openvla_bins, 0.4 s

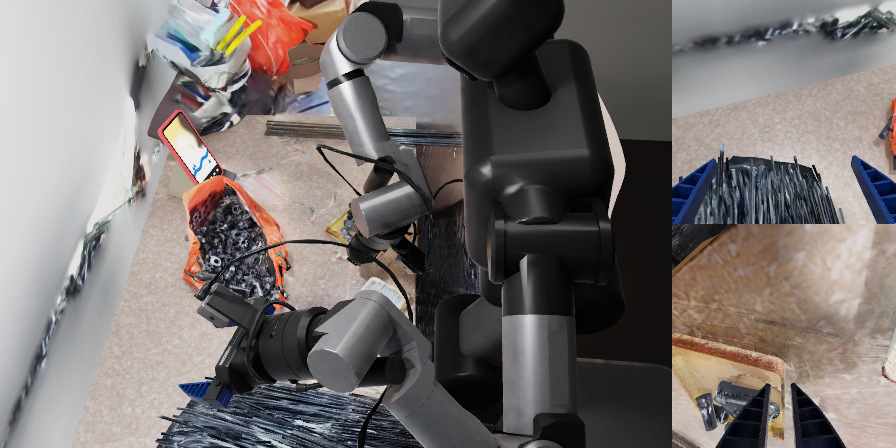R 53 48 1451, -11 30 95, -56 77 -31, 15. L -183 186 1044, -75 18 63, 34 -71 61, 102. Camera 1133, -1 -67 -74

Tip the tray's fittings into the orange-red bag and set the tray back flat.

128 128 128 128 128 128 37 128 128 128 128 128 128 255
